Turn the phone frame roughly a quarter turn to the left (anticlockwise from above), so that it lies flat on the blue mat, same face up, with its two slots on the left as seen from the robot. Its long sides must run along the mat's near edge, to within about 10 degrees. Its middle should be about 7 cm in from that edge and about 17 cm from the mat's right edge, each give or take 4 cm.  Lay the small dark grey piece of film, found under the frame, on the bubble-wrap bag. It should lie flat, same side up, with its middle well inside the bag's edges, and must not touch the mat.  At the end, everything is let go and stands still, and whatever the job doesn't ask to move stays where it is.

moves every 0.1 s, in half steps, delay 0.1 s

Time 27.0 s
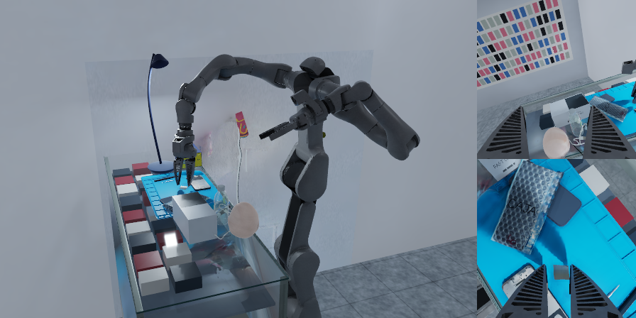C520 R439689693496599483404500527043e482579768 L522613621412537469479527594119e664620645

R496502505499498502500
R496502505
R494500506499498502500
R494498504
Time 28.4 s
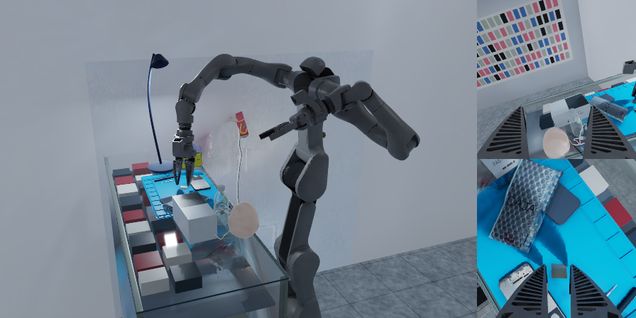C520 R438690694495598483403499526043e482578770 L522613621412537469479527594119e664620645

R500510500
R502510501
R501510503
R499510502
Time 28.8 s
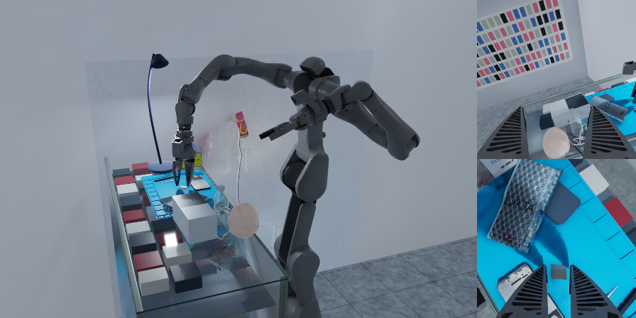C520 R438691694495598483403499526043e481579770 L522613621412537469479527594119e664620645

R499510502
R499508502
R500508500
R500510500
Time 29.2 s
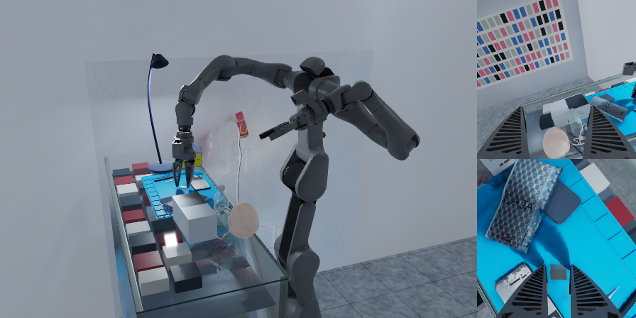C520 R438692694495598483403500526043e481580770 L522613621412537469479527594119e664620645

R499510502
R497508501
R497508501
R500506500
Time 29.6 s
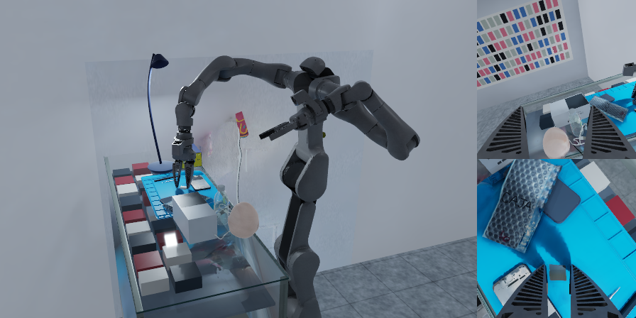C520 R437693694495598483403499526043e481580769 L522613621412537469479527594119e664620645

R502504501
hold
hold
hold
hold
hold
R500502500
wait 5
R500502500501500498495
R501502498501500498495
R500502500501500498495
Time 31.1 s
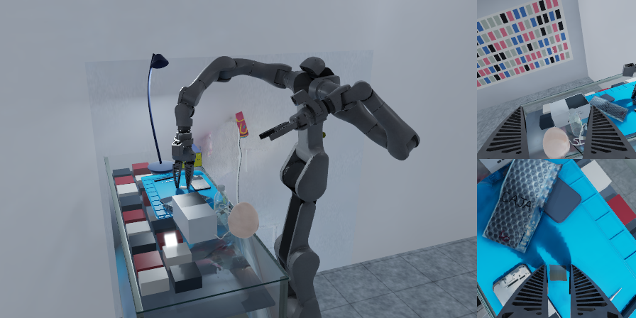C520 R438694694496598483403500526039e481581769 L522613621412537469479527594119e664620645

hold
hold
hold
hold
